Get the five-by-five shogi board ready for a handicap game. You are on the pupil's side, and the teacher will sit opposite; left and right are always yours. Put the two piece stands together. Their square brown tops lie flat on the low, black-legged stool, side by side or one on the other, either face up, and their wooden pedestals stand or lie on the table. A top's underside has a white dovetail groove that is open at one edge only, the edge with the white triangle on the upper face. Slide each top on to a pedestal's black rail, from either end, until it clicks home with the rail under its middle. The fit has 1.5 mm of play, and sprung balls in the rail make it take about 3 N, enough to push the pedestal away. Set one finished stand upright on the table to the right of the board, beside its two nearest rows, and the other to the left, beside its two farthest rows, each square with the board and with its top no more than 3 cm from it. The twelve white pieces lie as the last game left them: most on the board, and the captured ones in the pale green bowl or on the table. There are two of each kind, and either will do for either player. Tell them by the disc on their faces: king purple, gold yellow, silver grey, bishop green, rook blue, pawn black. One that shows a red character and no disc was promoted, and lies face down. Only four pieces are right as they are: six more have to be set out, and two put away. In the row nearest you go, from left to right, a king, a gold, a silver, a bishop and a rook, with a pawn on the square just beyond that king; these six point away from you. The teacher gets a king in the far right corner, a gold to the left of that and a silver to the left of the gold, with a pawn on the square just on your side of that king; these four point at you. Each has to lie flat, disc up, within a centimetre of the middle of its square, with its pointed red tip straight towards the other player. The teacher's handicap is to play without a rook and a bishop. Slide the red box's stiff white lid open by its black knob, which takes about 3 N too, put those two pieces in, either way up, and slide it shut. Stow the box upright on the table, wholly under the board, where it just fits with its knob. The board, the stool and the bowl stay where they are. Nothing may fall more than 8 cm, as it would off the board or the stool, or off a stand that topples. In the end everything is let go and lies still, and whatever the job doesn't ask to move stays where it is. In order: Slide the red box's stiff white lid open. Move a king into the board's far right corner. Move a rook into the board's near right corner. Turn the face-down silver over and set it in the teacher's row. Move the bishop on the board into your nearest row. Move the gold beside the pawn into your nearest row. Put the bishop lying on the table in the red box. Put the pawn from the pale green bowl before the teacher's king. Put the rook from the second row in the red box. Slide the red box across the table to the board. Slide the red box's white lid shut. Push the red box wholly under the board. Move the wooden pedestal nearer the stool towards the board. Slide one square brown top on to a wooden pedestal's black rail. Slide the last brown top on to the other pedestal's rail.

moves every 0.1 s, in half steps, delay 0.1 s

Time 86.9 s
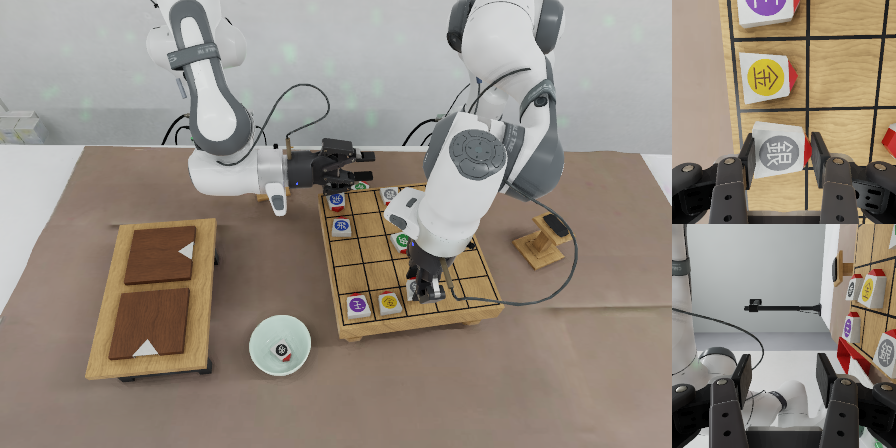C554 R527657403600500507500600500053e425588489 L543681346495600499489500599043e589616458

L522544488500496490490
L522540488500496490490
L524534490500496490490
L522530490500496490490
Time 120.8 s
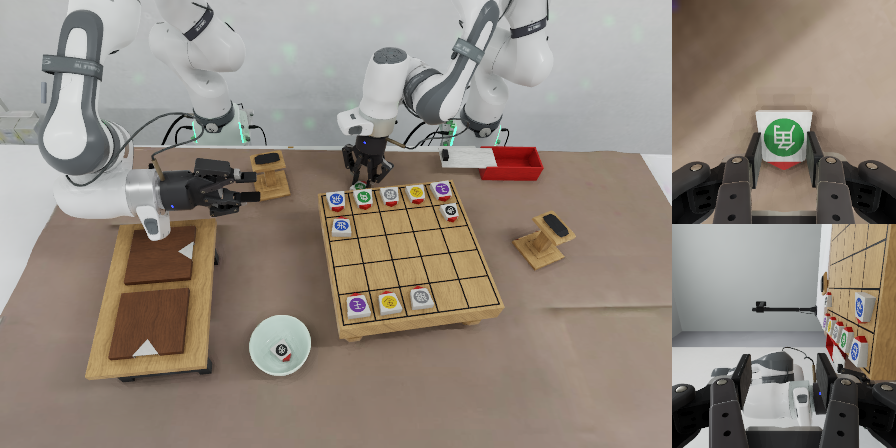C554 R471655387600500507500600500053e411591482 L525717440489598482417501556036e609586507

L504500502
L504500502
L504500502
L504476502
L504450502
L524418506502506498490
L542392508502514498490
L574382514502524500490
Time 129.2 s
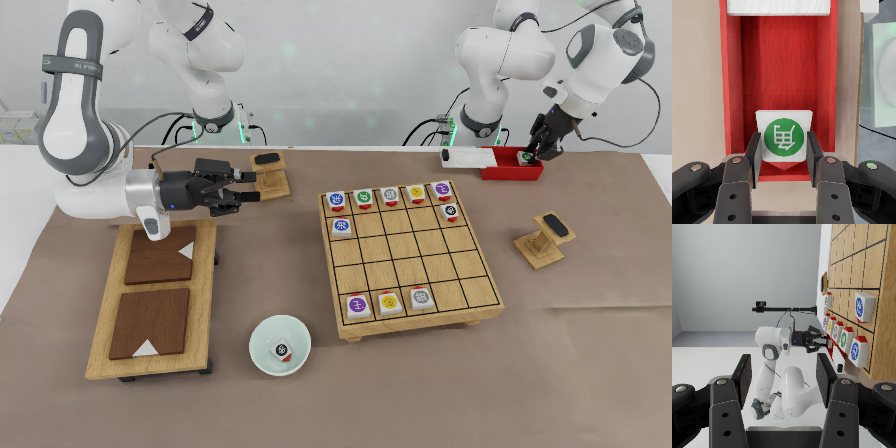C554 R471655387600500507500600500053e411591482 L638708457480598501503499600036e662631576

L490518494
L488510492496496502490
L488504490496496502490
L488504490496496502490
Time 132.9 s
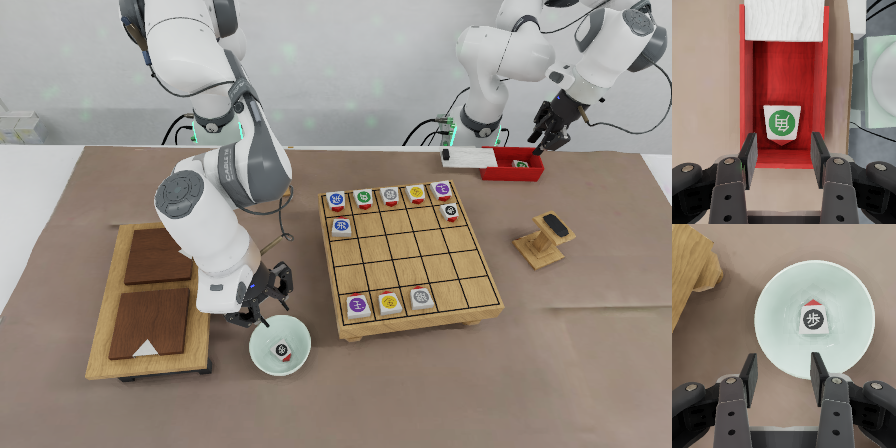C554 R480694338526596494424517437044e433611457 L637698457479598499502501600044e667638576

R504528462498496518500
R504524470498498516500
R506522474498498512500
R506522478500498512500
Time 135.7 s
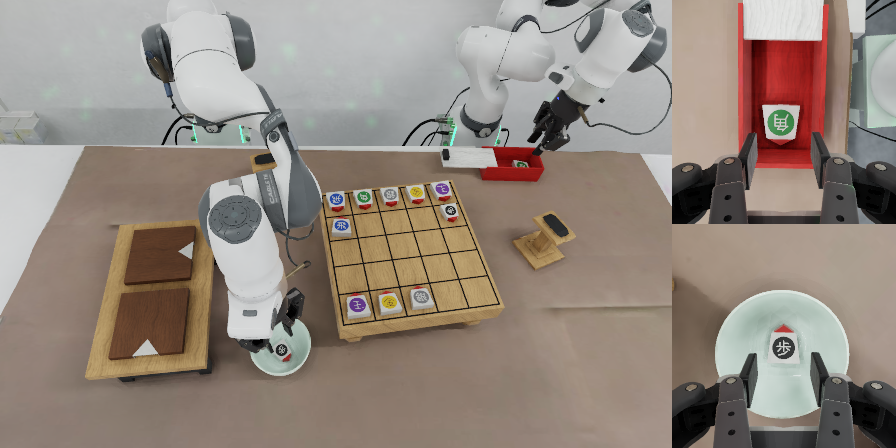C554 R481701329509599491426500433044e440624449 L637698457479598500502500600044e667638576

R506554496
R508560492
R510562488
R512560488
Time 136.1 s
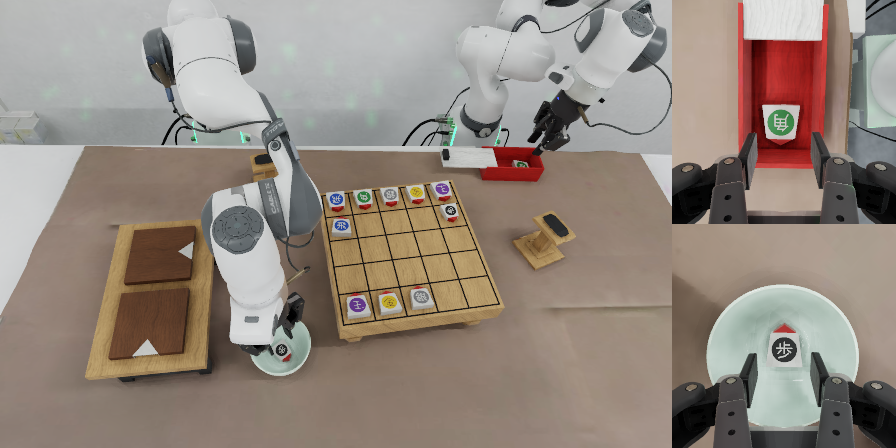C554 R481707330508599493426501433044e440626449 L637698457479598500502500600044e667638576

R514558488
R514542490
R514528492
R514514494
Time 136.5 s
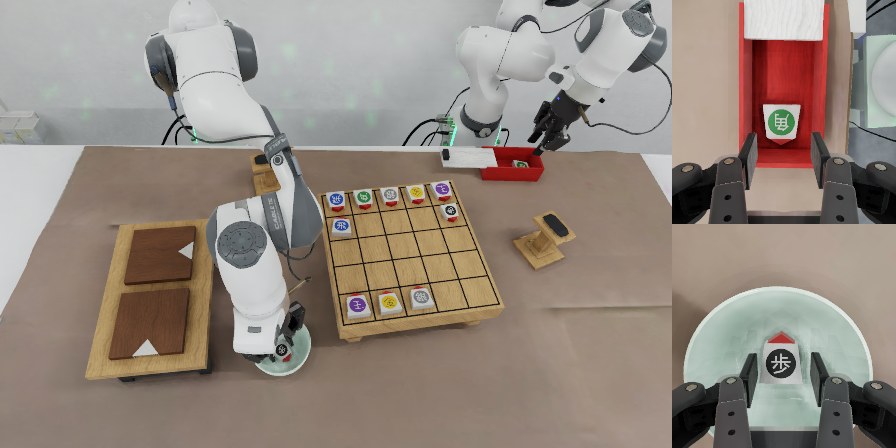C554 R481713329508599493425501433044e441628447 L637698457479598500502501600044e667638576

R514508494
R512506496
R506508498
R502506500500500498460
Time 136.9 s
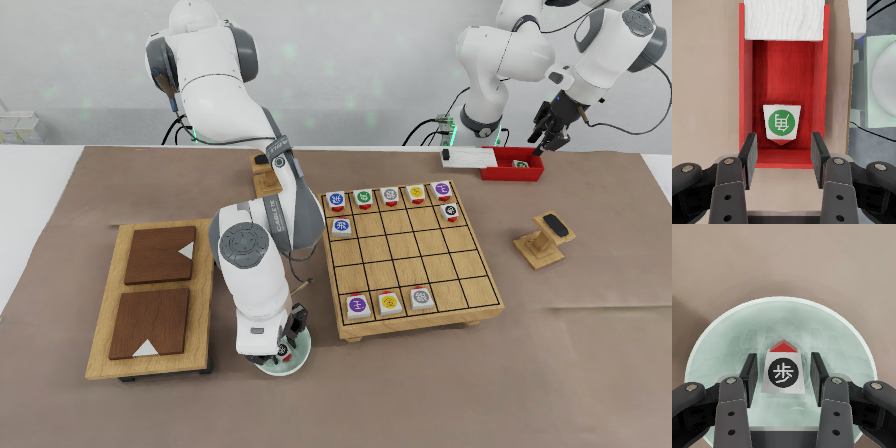C554 R482714328509599491426501433044e441629447 L637698457479598500502501600044e667638576

R500504500500500498460
R498502500500500500460
R500500502500500500470
R500500502500500500470
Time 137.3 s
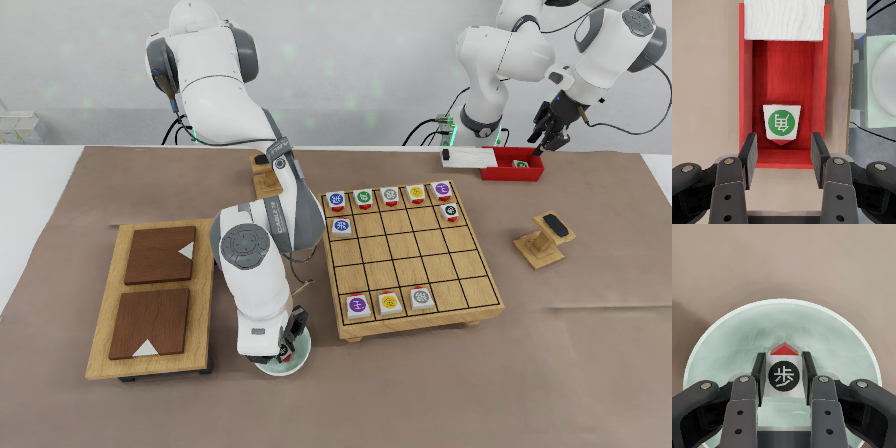C554 R482715328509599491426501433030e441629447 L637698457479598500502501600044e667638576

R500500502500500500470
R500500502
R498500502
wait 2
R496474504
R494450506
R490418510
R488394514
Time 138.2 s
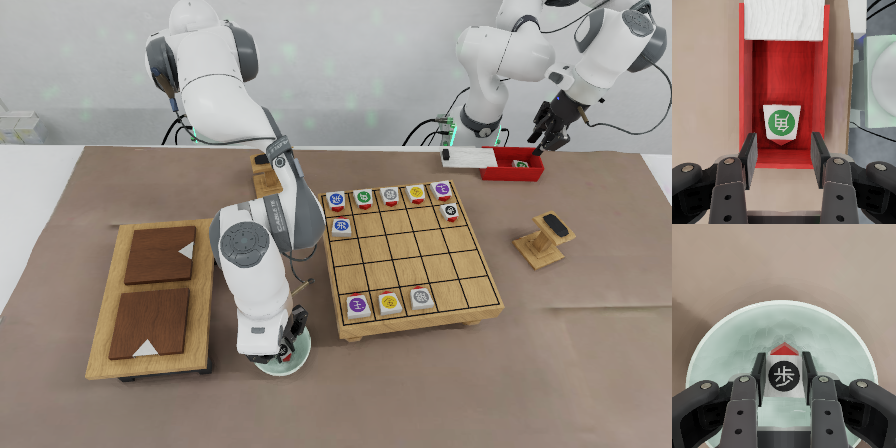C554 R483713328509599490426500433030e441628447 L637698457479598500502501600044e667638576

R484394518
R484404520
R486436516
R488464512
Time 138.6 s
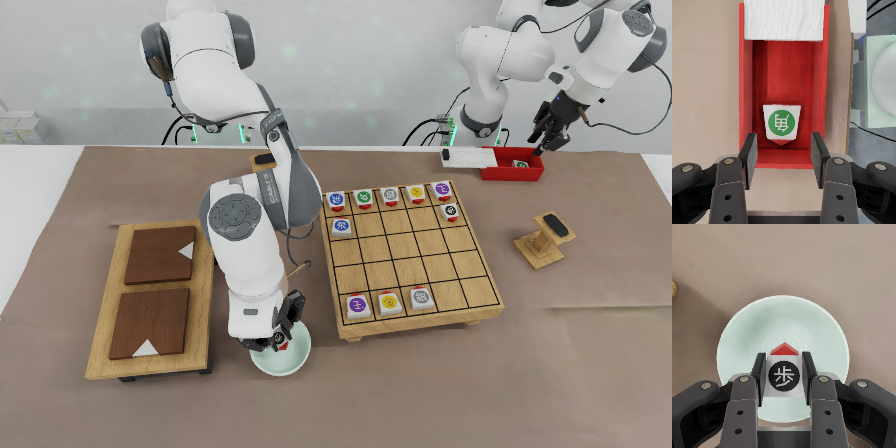C554 R482699329510599489426500433030e440623450 L637698457479598500502501600044e667638576

R490486508
R492494506
R492494506
R492494506
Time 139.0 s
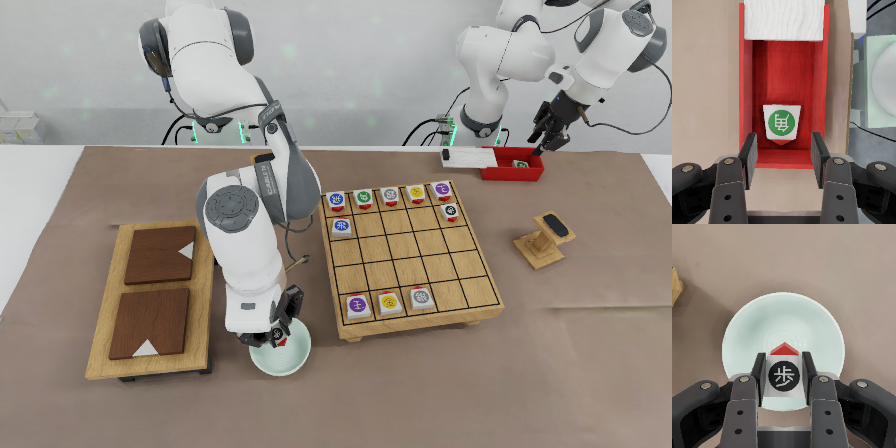C554 R481697329510599489426500433030e439622451 L637698457479598500502501600044e667638576

R494492504
R498490500
R500490498
R502492498
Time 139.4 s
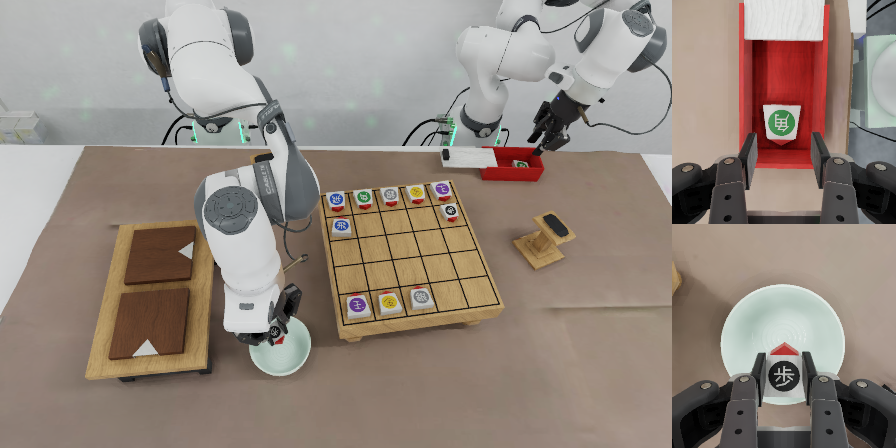C554 R480697330509599491426501433030e439622451 L637698457479598500502501600044e667638576

R502496498
hold
hold
hold
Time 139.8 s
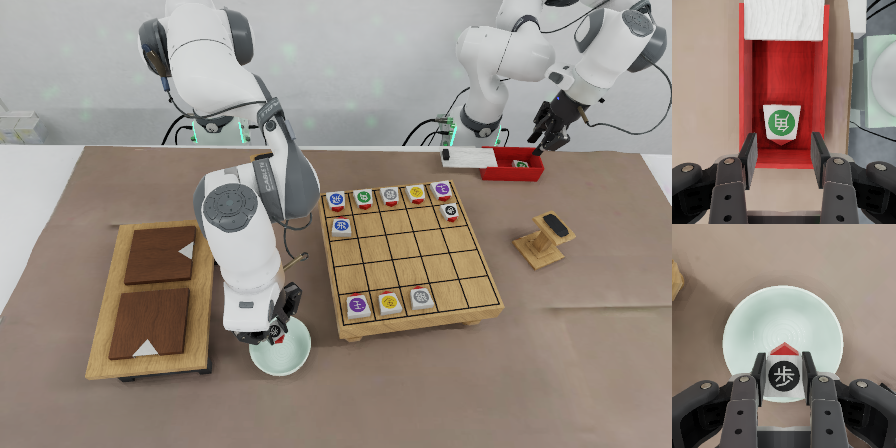C554 R480696330509599491426501433030e439622451 L637698457479598500502501600044e667638576

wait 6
R518492512500492500490
R536482526502482502490
R554470542502474504490
R564458554504466506490
R566452558502464508490
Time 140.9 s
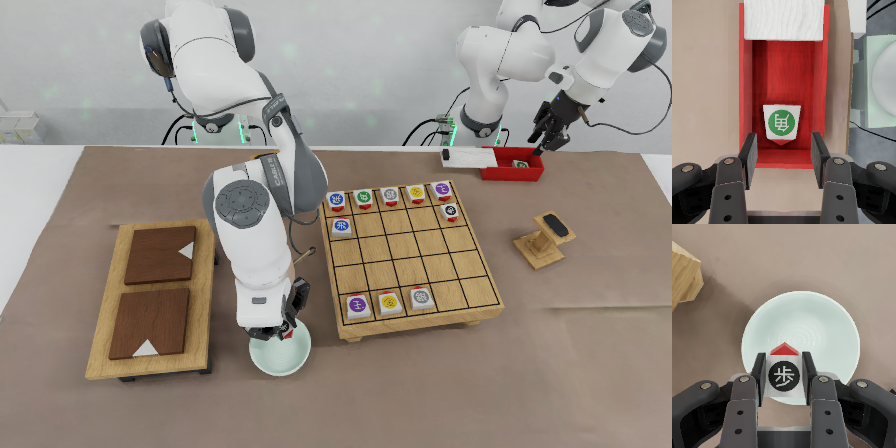C554 R487694334509599493431501427030e441621452 L637698457479598500502501600044e667638576

R566450562502462508490
R564452562502460510490
R562454562504460510490
R564454560504460508490
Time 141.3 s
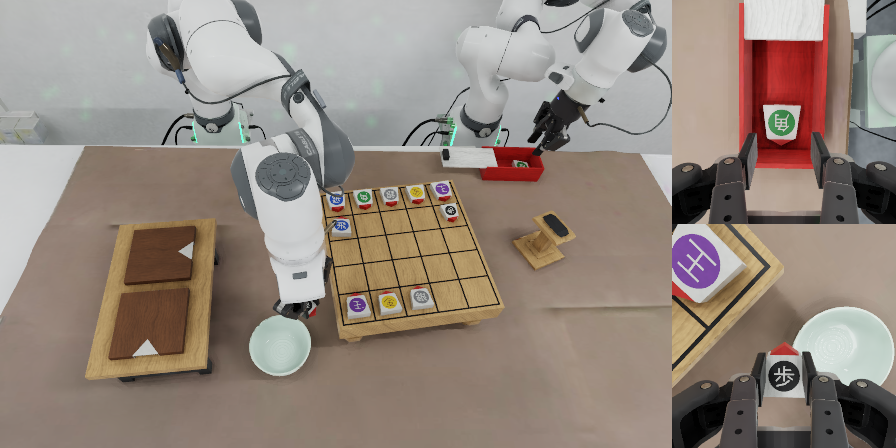C554 R497688342506600496443500418030e444619454 L637698457479598500502501600044e667638576

R564454558504460508490
R564454556502460508490
R566454556502460508490
R564458554502462508490
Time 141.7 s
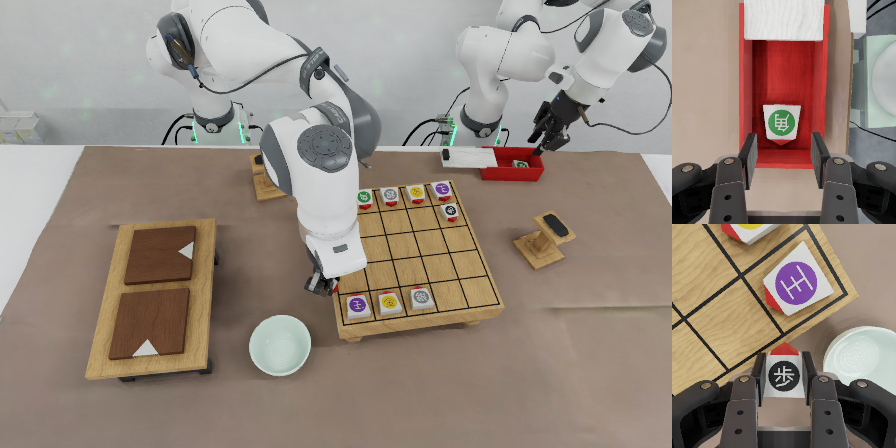C554 R507682350503600499457500409030e448619456 L637698457479598500502501600044e667638576

R558462548502464506490
R540476530502474504490
R522488514500436502490
R508500502500398502490
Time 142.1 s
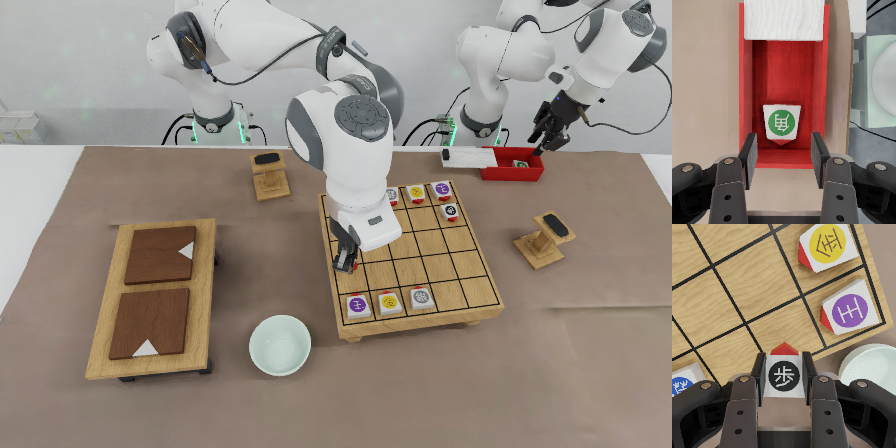C554 R514676358500600501472501404030e451619458 L637698457479598500502501600044e667638576

R504506498500366500490
R504506498500354500490
R506506498500350498490
R506506498500348498490
